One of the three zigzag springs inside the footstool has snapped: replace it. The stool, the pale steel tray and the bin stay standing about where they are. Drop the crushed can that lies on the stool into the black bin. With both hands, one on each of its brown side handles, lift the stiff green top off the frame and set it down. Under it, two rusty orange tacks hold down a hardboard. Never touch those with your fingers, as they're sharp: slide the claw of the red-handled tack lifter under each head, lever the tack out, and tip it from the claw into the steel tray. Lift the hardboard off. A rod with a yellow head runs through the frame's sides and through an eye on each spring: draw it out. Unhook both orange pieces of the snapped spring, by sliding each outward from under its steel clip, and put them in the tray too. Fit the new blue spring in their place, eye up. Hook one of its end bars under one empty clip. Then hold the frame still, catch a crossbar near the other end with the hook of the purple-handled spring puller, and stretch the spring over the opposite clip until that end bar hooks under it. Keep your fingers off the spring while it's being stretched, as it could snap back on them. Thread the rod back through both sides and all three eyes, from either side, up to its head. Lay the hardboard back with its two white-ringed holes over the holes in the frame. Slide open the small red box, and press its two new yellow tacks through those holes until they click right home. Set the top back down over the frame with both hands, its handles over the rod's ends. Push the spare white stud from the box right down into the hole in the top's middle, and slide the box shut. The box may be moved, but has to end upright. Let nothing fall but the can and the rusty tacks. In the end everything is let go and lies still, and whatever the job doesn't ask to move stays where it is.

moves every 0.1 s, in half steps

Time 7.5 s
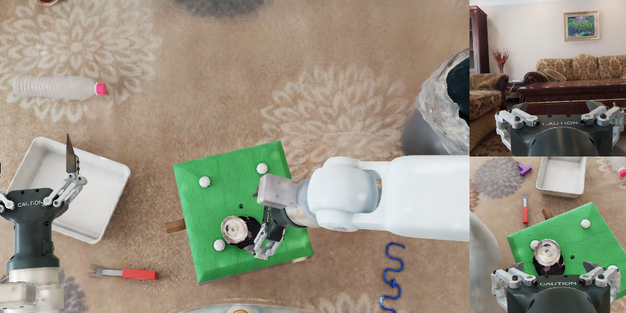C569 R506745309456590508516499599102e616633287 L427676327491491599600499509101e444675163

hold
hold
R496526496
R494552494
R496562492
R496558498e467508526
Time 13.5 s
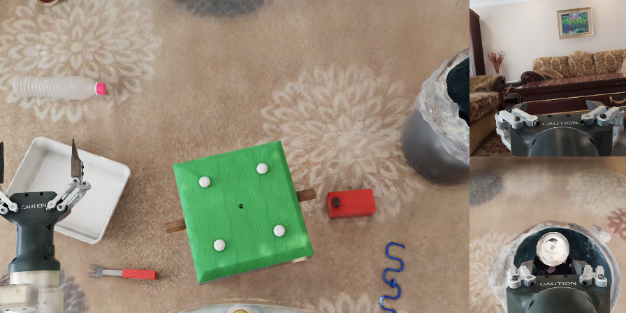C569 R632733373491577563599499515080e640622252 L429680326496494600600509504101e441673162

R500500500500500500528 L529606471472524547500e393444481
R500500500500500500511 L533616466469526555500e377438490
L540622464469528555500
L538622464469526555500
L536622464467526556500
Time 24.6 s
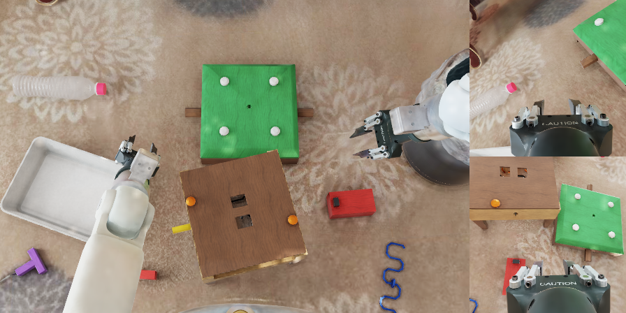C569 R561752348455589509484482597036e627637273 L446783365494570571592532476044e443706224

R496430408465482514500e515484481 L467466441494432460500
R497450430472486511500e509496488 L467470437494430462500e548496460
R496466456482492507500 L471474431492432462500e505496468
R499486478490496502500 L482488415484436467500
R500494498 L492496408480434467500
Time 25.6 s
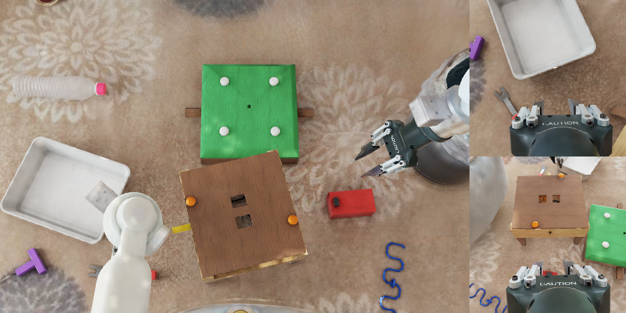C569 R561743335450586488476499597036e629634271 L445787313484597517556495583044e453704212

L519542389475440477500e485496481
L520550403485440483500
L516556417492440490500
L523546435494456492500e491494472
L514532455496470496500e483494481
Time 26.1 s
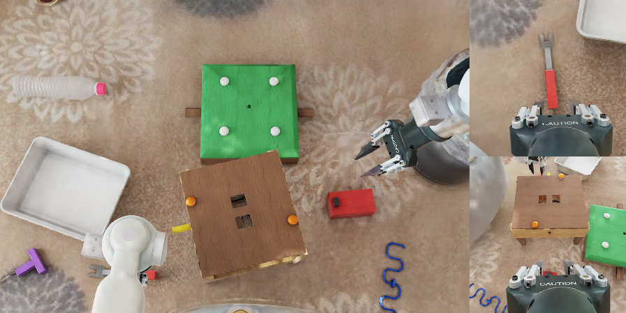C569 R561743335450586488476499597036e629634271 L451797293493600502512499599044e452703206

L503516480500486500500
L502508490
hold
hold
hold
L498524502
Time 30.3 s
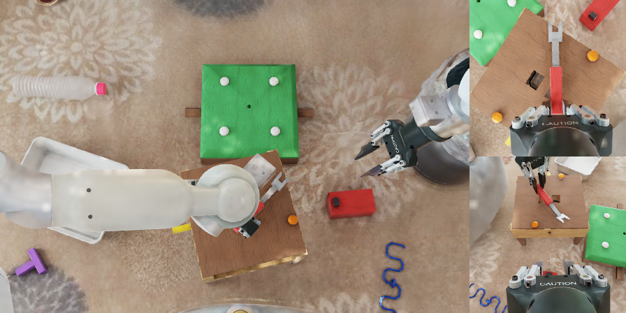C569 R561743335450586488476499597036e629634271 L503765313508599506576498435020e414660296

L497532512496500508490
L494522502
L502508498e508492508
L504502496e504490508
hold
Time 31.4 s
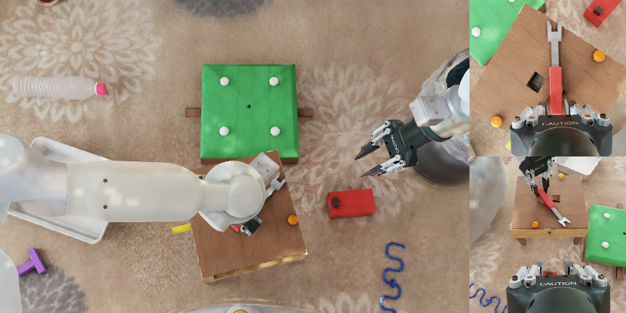C569 R561743335450586488476499597036e629634271 L503769315505600505576499435030e418658299

hold
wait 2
L500500500517500483500
L500500502535502468500
L491504476540502462500e409502442
L499500478546502456500e417510434
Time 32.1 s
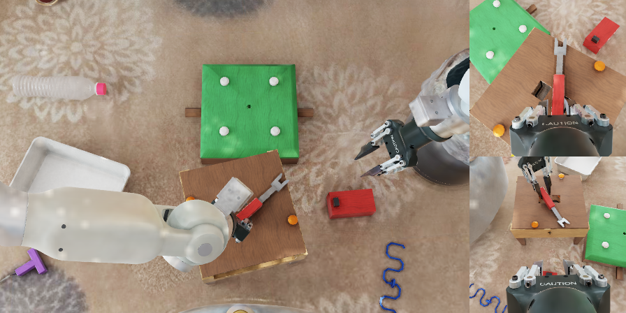C569 R561743335450586488476499597036e629634271 L504769319524593529576500435030e406658293

L495502474544502456500
L491506476542502458500
L491506482534500466500
L485514489523498479500
L492508498512500489469
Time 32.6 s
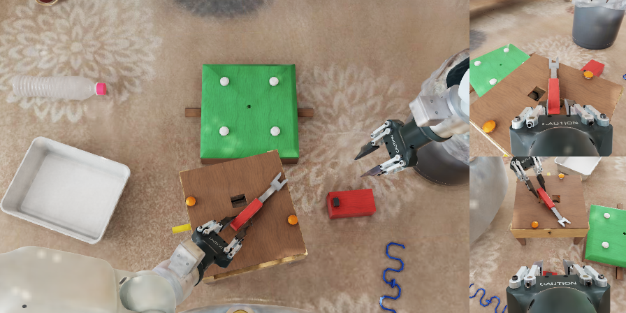C569 R561743335450586488476499597036e629634271 L504768315553562557574498433025e395665277

L490508500502500500469e493508486
L496502502500498500480e496504490
L498500500500498500480
L498500500500500500480
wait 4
L498482500
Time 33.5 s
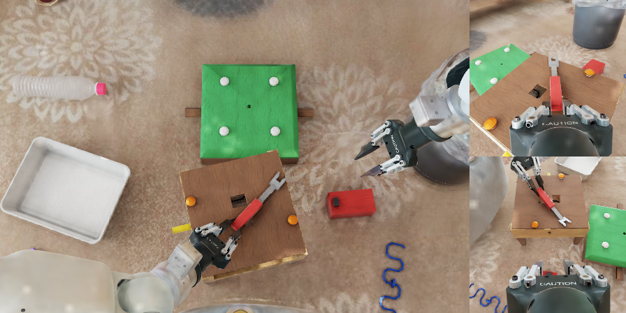C569 R561743335450586488476499597036e629634271 L503768315553562558574498433020e394664276

L496464500
L490460498496514506490
L484468493493528512490
L470464499491540520490
L468462495487550527490
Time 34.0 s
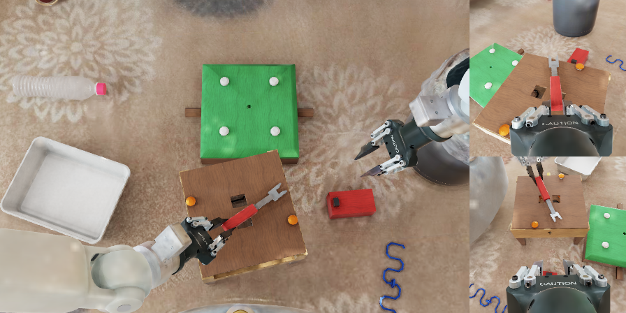C569 R561743335450586488476499597036e629634271 L498761313557573539556501417020e387650278

L470454507489552527490e472414511
L476456505489552525490e487428517
L482460511489548525490
L487464515491546524490
L497480512495536516490
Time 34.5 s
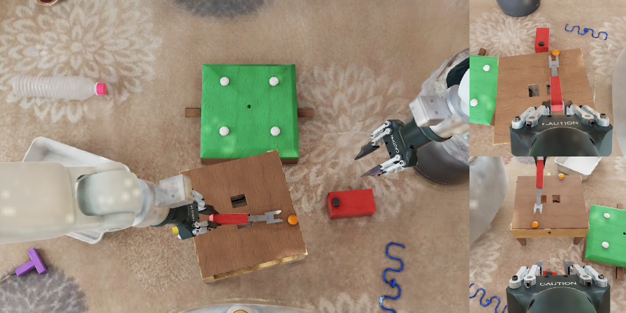C569 R561743335450586488476499597036e629634271 L494752314549587505514498401020e386633286

L501496512497522512490
L504520502496512508490
L512528505
L506522500
L502508500
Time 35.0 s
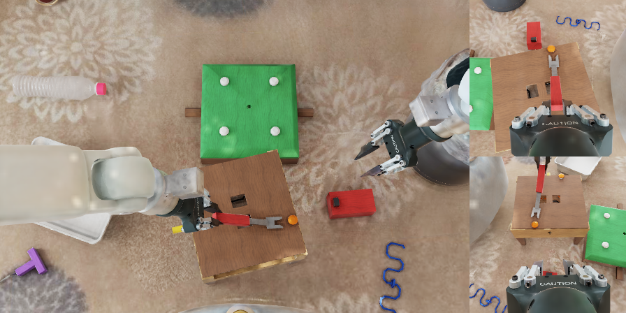C569 R561743335450586488476499597036e629634271 L494755314545589500506497400020e391632291

hold
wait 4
L506504502502498500490
L510508504
L508506500
L504506502
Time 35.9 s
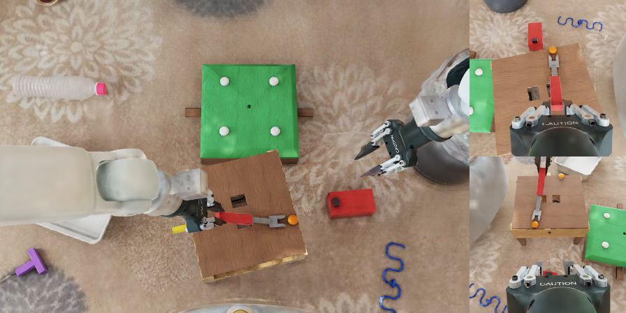C569 R561743335450586488476499597036e629634271 L496756315545589501507498400020e393633292

L502508502
L502508500
L500508500e508494510
L500508500e508494510
L500500500
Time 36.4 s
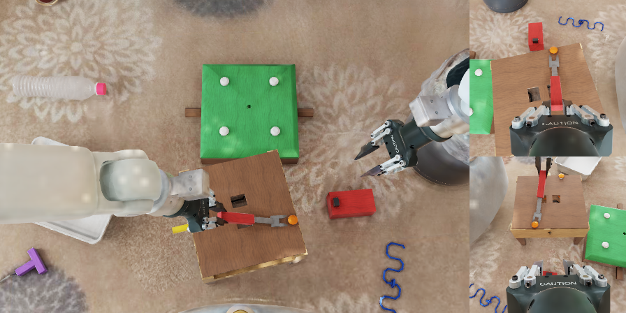C569 R561743335450586488476499597036e629634271 L497758315546589501507498400020e394633294

L500500500
hold
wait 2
L506500498
L512500497
L518500497
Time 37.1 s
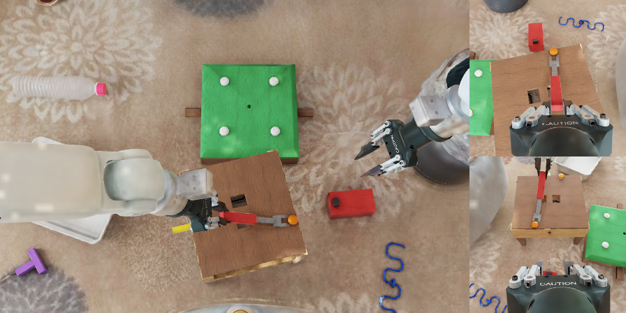C569 R561743335450586488476499597036e629634271 L498758315545589501507498400020e395634294

L520500499
L520500501
L518500503
L512500501
L504500500
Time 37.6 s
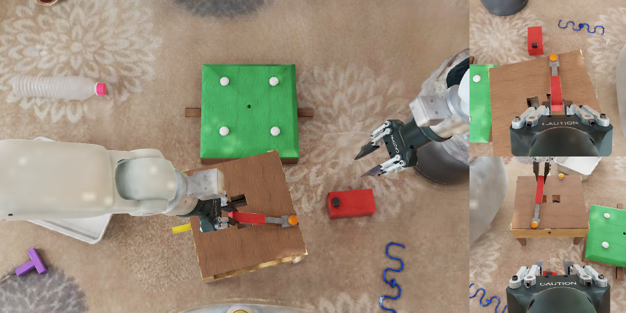C569 R561743335450586488476499597036e629634271 L502758315545589501507498400020e397635296

L494512500499498486490
L490522498501498472490e471516471
L480532497501498470490
L482532499501498470490
L484534499501498470490
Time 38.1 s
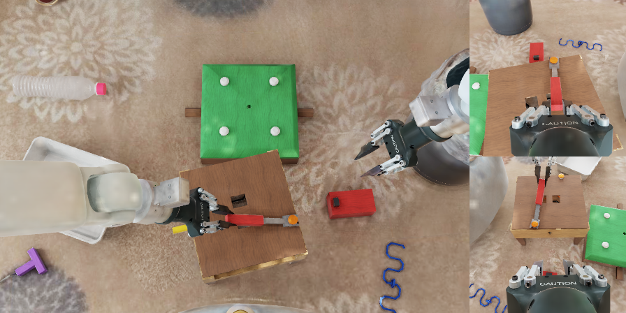C569 R561743335450586488476499597036e629634271 L501763315566575503507497400020e392640290

L486534501503500470490
L488518501501500480490
L490502500500498492490
L494478502
L498462500
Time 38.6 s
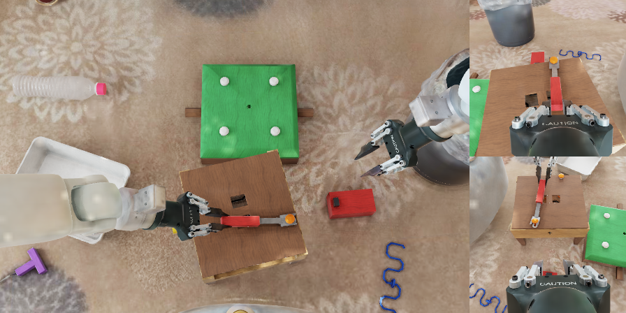C569 R561743335450586488476499597036e629634271 L499764315575566504507497400020e390644286

L504456500e477484481
L504458500e479488481
L504474500
L502490498
hold
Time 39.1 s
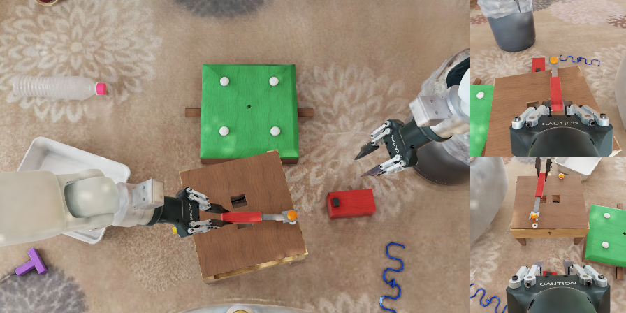C569 R561743335450586488476499597036e629634271 L499758315575566504507497400020e386641282

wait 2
L460496496500496500490
L419494490500492500490
L383496485498488502490
L375494482498486502490
L367492484500484502490e441472403
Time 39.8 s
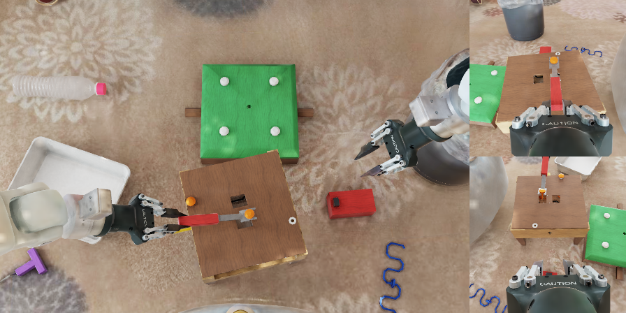C569 R561743335450586488476499597036e629634271 L474756312574567510516497401020e375635269

L367492480500486502490e449474400
L367494484498484502490
L367494488498484504490
L366502492500484504490
L366508496498484504490
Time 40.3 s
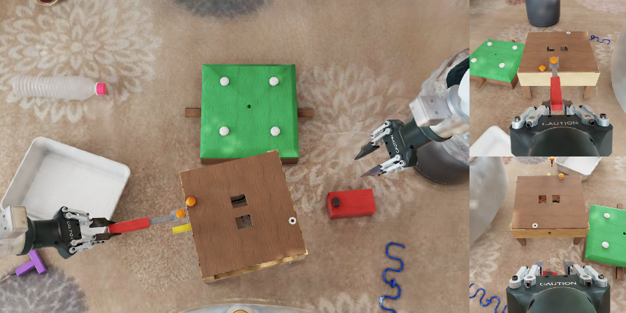C569 R561743335450586488476499597036e629634271 L441755309571568519529497404020e367628249

L368524508496482508490
L373534518496482510490
L383544523495482512490e500516496
L385552531495482514490e504524506
L392552539495482512490
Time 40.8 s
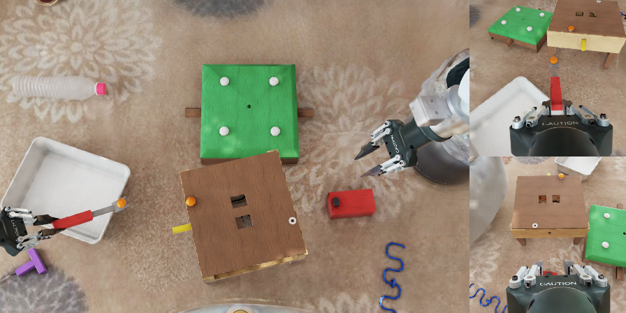C569 R561743335450586488476499597036e629634271 L410765314560575527545496411020e366629247

L392552539495484512490
L395550535497484512490
L401546533497484512490
L433532523491490516490
L459516520485494523490e500498500
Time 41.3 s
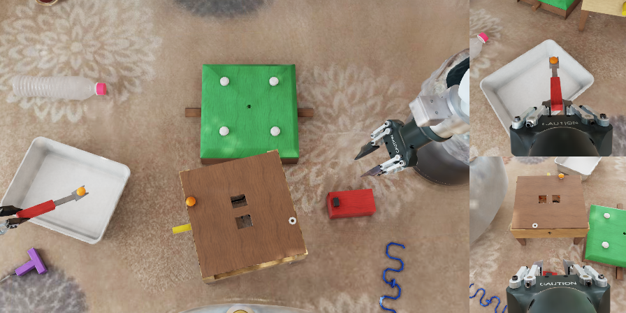C569 R561743335450586488476499597036e629634271 L388776321546585527556497417020e369634254

L501496524478498535490e496480494
L525482527472500545490
L554474536472502543490
L558482535470504543490
L549490530478504535490
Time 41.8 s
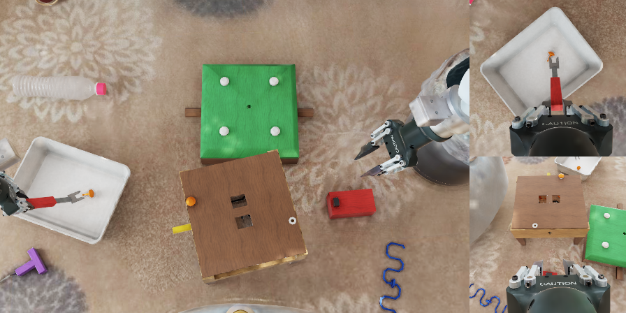C569 R561743335450586488476499597036e629634271 L392773327506600502558498418020e371632261

L537496522483502527490
L510502506491500514490
L506500506
L494500498
hold
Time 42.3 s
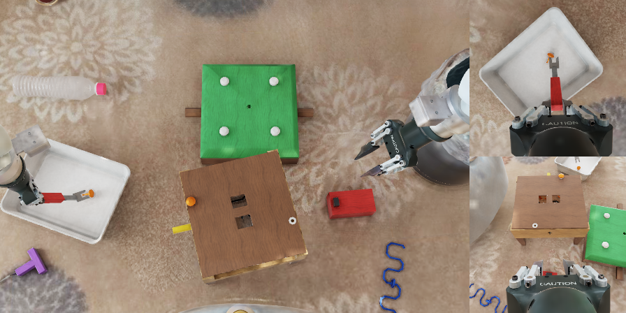C569 R561743335450586488476499597036e629634271 L396773329498600497557499418020e374633268

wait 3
L510470496502500498490
L520438491502500496490
L537414484506500492490
L553402482509500488490
L568418463511500481490
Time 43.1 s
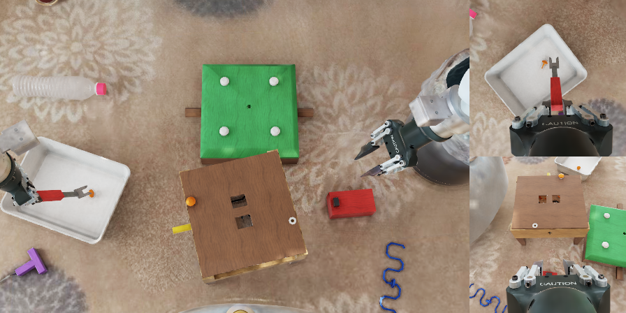C569 R561743335450586488476499597036e629634271 L400757325503600500558499419020e369626258

L582436448515502479490
L591464430515500475490
L601478431517500473490
L599490425517500473490
L599494421517500473490
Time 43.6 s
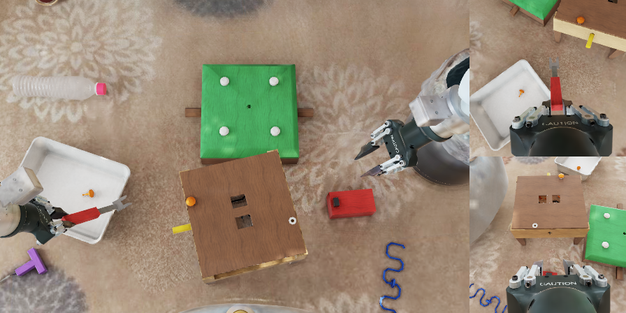C569 R561743335450586488476499597036e629634271 L424748309526595518559499419020e364621237

L595502432513500475490
L594508446511500477490
L581520482507500488490
L570536505502500494490
L557530523
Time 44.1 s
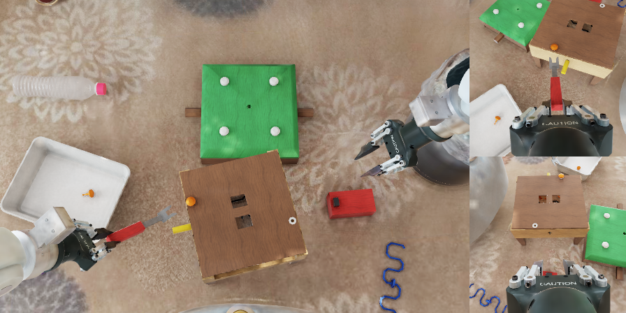C569 R561743335450586488476499597036e629634271 L443752303538589526560498420020e365622240

L535530518
L519516513
L506504504e502510502
Le500506492
hold
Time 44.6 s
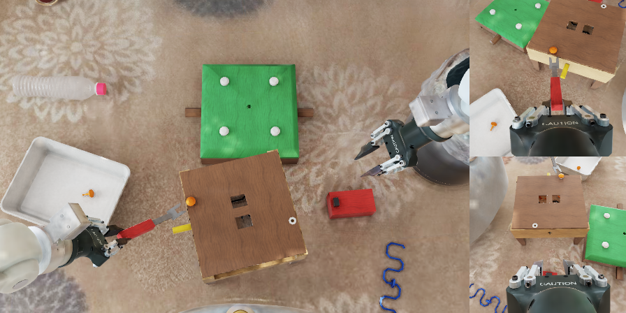C569 R561743335450586488476499597036e629634271 L448755306538589525559498420020e366626246

hold
hold
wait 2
L506502504502500498490
L510504508
L508504508502500496490
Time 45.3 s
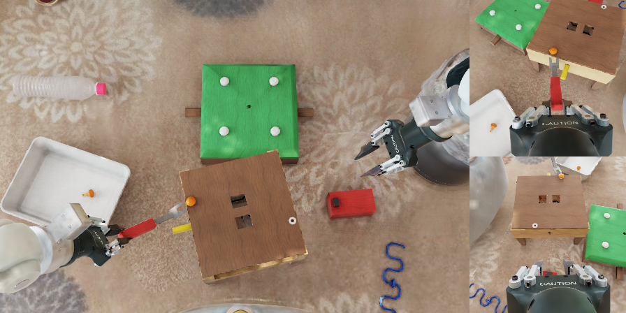C569 R561743335450586488476499597036e629634271 L449756306539588526559498419020e366627247

L508506506
L506508506502500496490
L508508504
L502510500
L502512498
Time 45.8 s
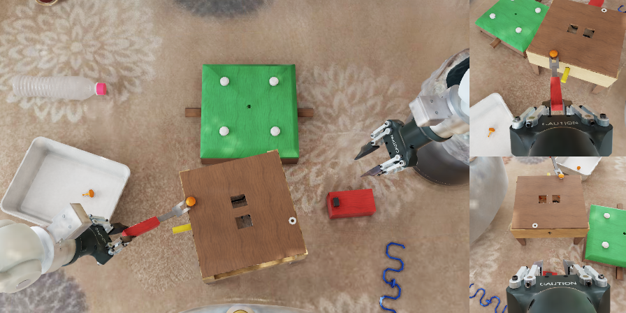C569 R561743335450586488476499597036e629634271 L450757307541587527559497419020e366628248

L500510500
L500512500
L500500500
L500500500
hold
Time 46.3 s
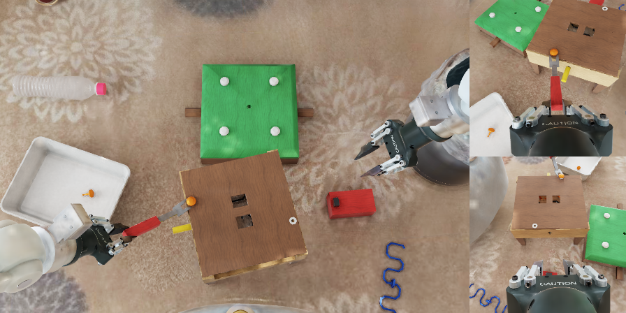C569 R561743335450586488476499597036e629634271 L450758307541587527559497419020e367628249

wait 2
L510500506
L518502509502498500490
L523500513
L525498513
L514498509
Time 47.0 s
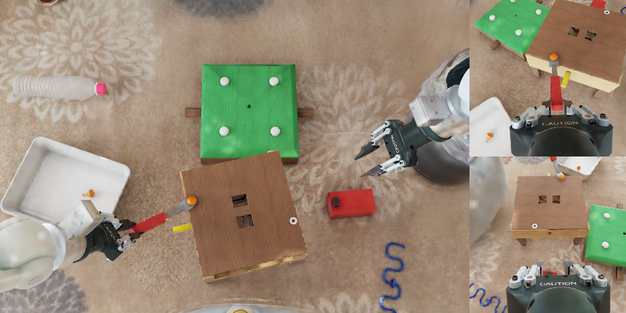C569 R561743335450586488476499597036e629634271 L453759310541587528560498420020e368630252

L506498504
L496512498508500490490
L492524496515500477490
L485534489517500475490
L485536489517500475490
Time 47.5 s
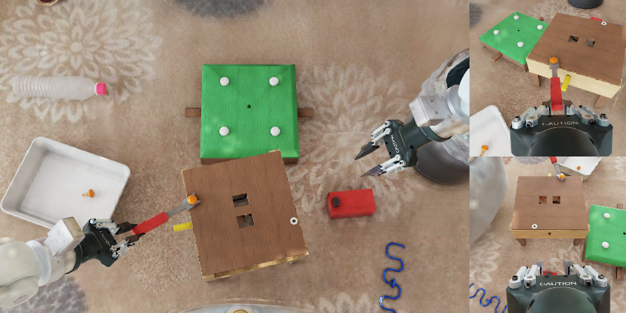C569 R561743335450586488476499597036e629634271 L453763310554576537559497420020e368633251

L488538491517500475490
L488538491517500477490
L492522492511500485490
L492506494506500494490
L496480498
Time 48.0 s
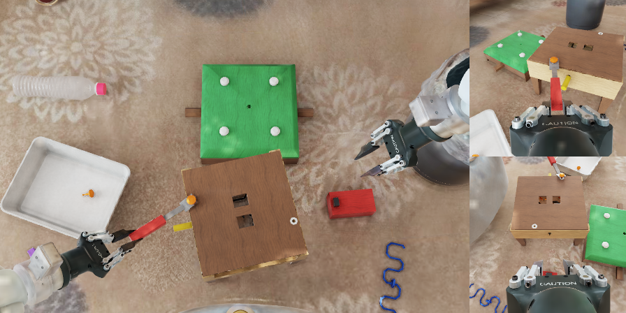C569 R561743335450586488476499597036e629634271 L451767308564562545559497419020e370638253

L500462498
L504456500
L506458502
L504474502e493488478
L504490502e497498486
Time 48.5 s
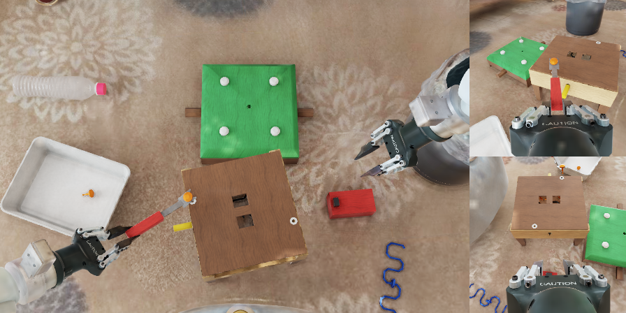C569 R561743335450586488476499597036e629634271 L451759308564562545559498419020e367633248

hold
hold
hold
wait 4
L464492500
L428484499500502500490
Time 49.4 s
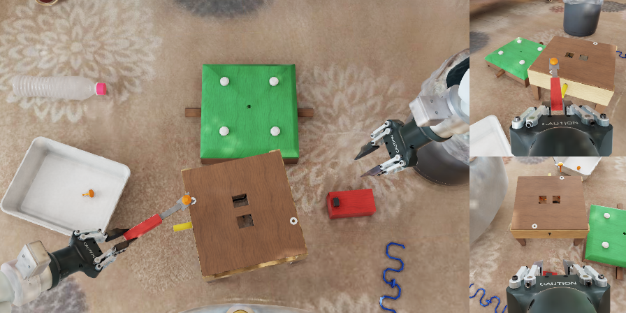C569 R561743335450586488476499597036e629634271 L448758307565562544558496418020e367632246

L384492511
L373498518500500502490
L367516528498500508490
L370530536496500510490
L380540542496500510490
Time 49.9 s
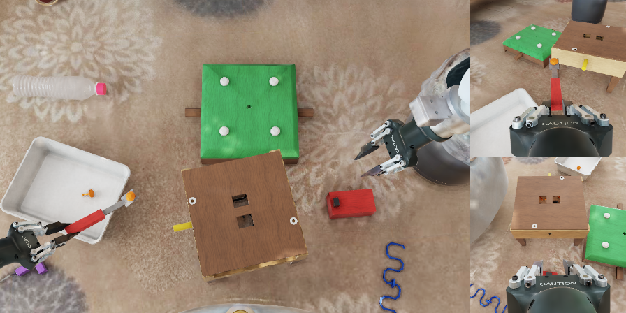C569 R561743335450586488476499597036e629634271 L418761311564565541557496418020e366629243

L384548543497500512490e509536518
R468508491 L388552543495502512490e511546520
R437516481500500502500 L384554541495500512490
R400524465498498506500 L396548539495498514490
R388528461498498506500 L407540532495498514490
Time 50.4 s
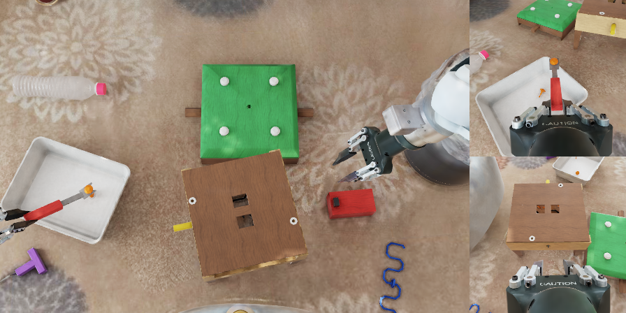C569 R547746332448585489477498597036e627637273 L392773320558574536556497417020e368638249

R382530457498498506500 L447520526489500521490
R382528457498498506500e471550517 L473504523483500529490
R384530457e467556516 L513484527478500535490
R380528461498498506500 L533482525472500543490
R390536469498498506500 L554478534474502541490
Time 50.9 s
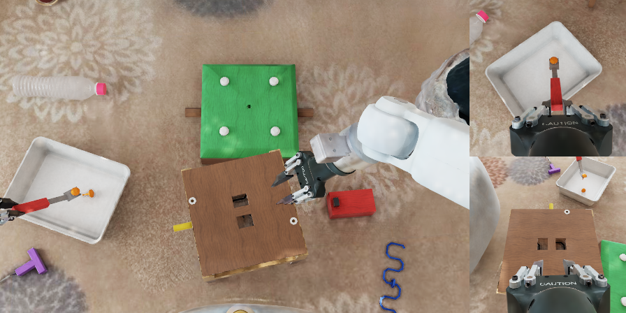C569 R517754323445582488476498597036e618648279 L387774324527595517558498419020e368633252

R407548478 L556482533474502539490e514512541
R438546491 L547490530479502531490e518522545
R464538496 L541494524485502521490
R490522502 L514500507492502510490
R498510500 L508498508
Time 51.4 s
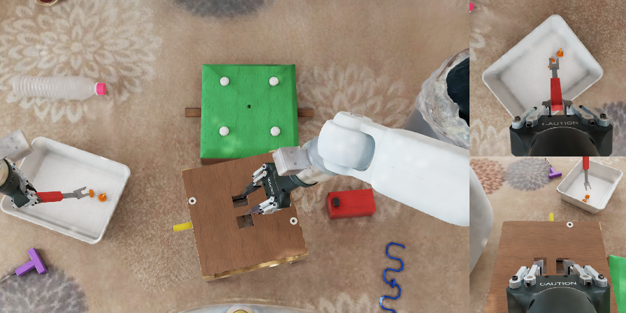C569 R505762321444582487476498597036e610656283 L395772329506600503557498418020e372636261

R502504502
hold
hold
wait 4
R498524496498502500500
R494550494498504500500
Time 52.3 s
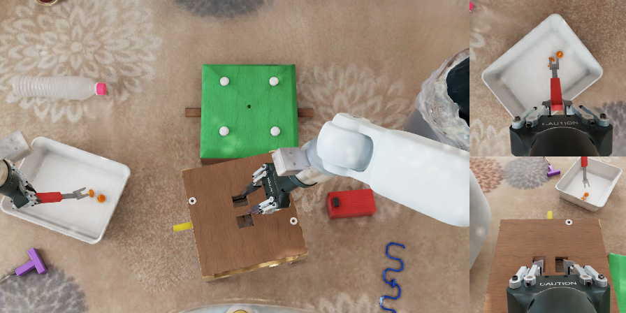C569 R505764322444582488477499597036e609656283 L395772329506600503557498418020e371636260

R492554490
R492546494
R494524500500500500463
R498508500500500500463
R500498502502500502475
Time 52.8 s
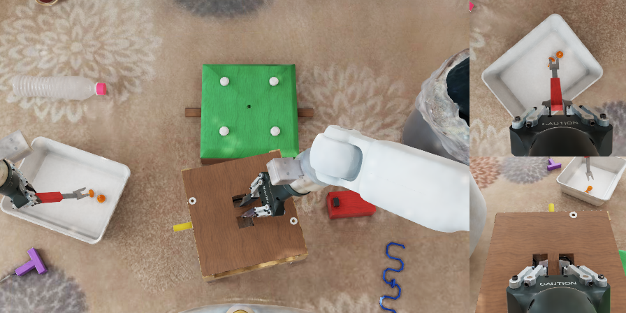C569 R503773320444582488478499598020e605661283 L395772329506600503557498418020e371636260

R500498502502500502481
R500498500500500500480
R502498500500500500480
hold
hold
hold
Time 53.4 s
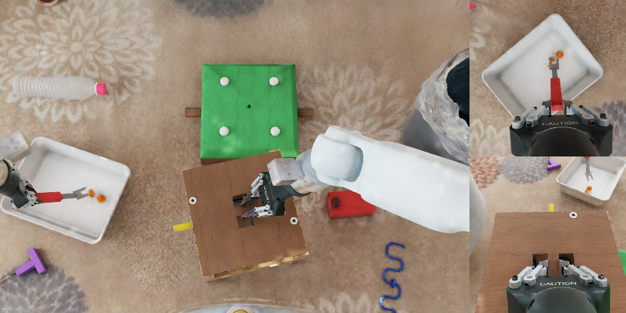C569 R503773320444582488478499598020e606661283 L395772329506600503557498418020e371636259

hold
R498472500 L520484501511496485490
R498444502 L542468500523492469490
R499442526500512502490 L562476491527484467490
R502454544500522502490 L584490490529480467490
R512476582500544500490 L609516485523476473490
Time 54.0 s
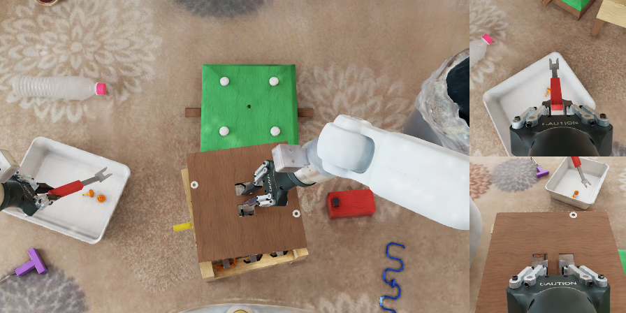C569 R504763327442582495491499600020e609658281 L408768330528592528569501427020e368634250

R513486618502562500490 L613540483517470481490
R520494627500566500490 L633550484517472481490
R524496627500568500490e481544481 L635554482515470481490
R520494631500570500490e467550487 L625562480517470481490e532596509
R514494626498568502490 L621568480521470481490e544614500
